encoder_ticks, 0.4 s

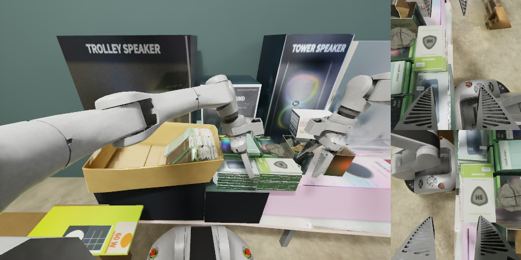R joints 15 -70 -114 -70 20 1 77, 263 -448 848, 1 21 -98, 100 -5 0, 100. L joints 9 0 77 -63 -14 50 -66, 262 -203 848, -5 -40 -91, -99 12 0, 100. Base. Camera -238 24 1312, 87 0 -50, 0 -100 0
2223,1249,753,1248,2277,2064,2928,100,2149,2044,2925,1331,1889,2619,1292,100,0,0,2048

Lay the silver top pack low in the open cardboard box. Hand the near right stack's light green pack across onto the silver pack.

2223,1249,753,1248,2277,2064,2928,102,2149,2044,2925,1331,1889,2619,1292,102,20,2,2047
